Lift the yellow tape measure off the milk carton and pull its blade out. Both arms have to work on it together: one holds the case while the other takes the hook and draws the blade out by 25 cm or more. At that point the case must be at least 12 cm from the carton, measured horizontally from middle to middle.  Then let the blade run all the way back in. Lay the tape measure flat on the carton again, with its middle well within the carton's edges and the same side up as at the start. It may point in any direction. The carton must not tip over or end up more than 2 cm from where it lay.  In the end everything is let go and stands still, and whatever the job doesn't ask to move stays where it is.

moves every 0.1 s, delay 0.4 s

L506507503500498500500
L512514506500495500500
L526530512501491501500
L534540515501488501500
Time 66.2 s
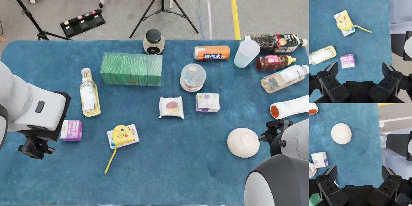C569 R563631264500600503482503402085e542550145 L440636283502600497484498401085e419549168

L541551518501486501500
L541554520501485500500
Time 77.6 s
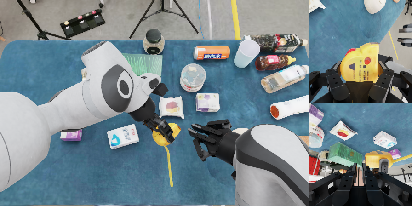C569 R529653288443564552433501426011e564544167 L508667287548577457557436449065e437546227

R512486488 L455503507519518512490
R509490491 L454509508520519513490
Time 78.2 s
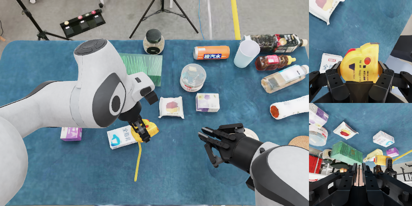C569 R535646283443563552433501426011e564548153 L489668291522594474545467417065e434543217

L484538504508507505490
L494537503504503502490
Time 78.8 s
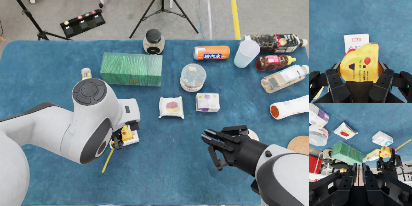C569 R536645282443564552433501426011e562549150 L469689295501600499523499403065e434544221

L501504502
L501500502500500500519
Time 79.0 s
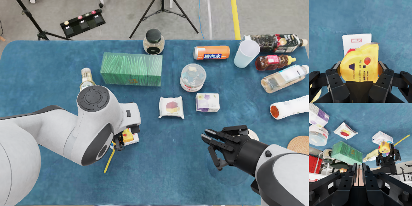C569 R536645282443564552433501426011e562549150 L469694294501600499523499403065e435546226

Re493498501 L500500501500500500519
Re493498501 L500501500500500500519
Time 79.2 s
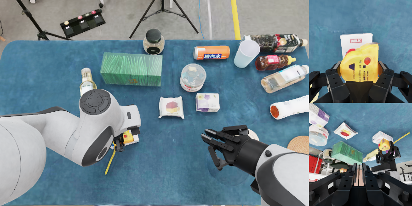C569 R536645282443564552433501426011e562549150 L469698294501600499523499403065e435547230

L500501500500500500512
hold
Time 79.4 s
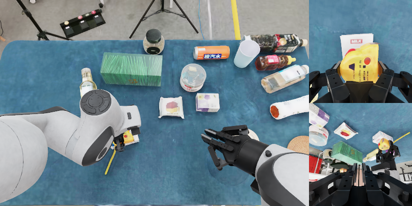C569 R536645282443564552433501426011e562549150 L469698295501600500523499403065e435547231

hold
hold
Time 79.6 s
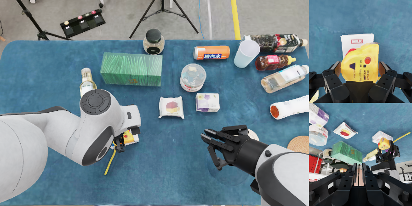C569 R536645282443564552433501426011e561549150 L469698295501600500523499403077e435547231

L501492500
L501483500
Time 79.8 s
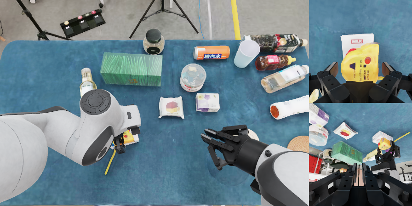C569 R536645282443564552433501426011e560549150 L469698295501600500523499403084e435547231

L501469499
L500463497
L499468497
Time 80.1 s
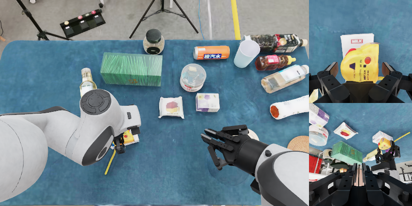C569 R536645282443564552433501426011e560549150 L469698295501600500523500403084e435547229

L499477497
L501491498
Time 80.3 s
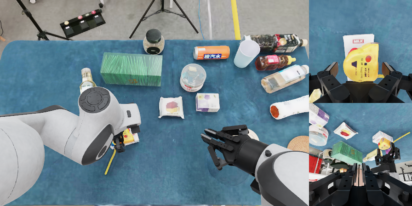C569 R536645282443564552433501426011e560549150 L469692296501600500523500403084e435545224

L501497499
hold
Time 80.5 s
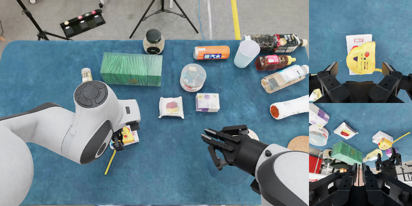C569 R536645282443564552433501426011e560549150 L469684295501600500523500403084e434543217

hold
hold
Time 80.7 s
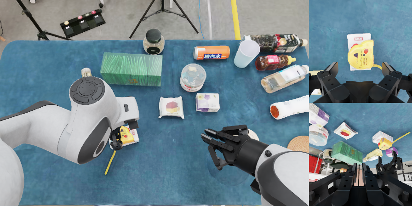C569 R536645282443564552433501426011e560549150 L469682295501600500523500403084e433543214

hold
hold
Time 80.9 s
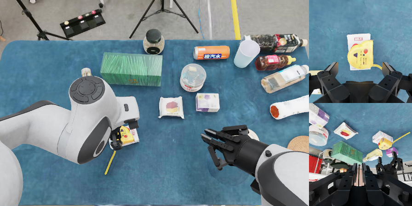C569 R536645282443564552433501426011e560549150 L469682295501600500523500403084e433543214

hold
hold
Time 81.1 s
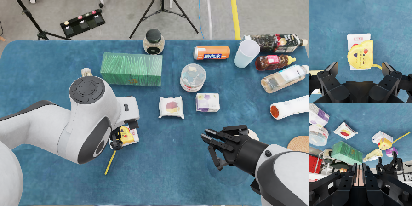C569 R536645282443564552433501426011e560549150 L469682295501600500523500403084e433543214

hold
hold
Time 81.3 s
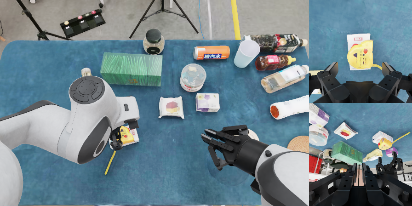C569 R536645282443564552433501426011e560549150 L469682295501600500523500403084e433543214

hold
hold
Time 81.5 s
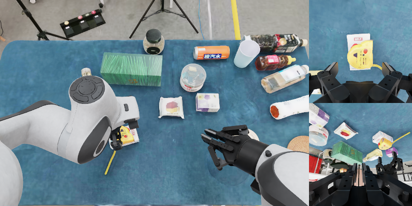C569 R536645282443564552433501426011e560549150 L469682295501600500523499403084e433543214

hold
hold
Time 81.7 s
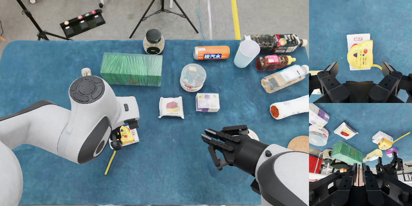C569 R536645282443564552433501426011e560549150 L469682295501600500523499403084e433543214

done
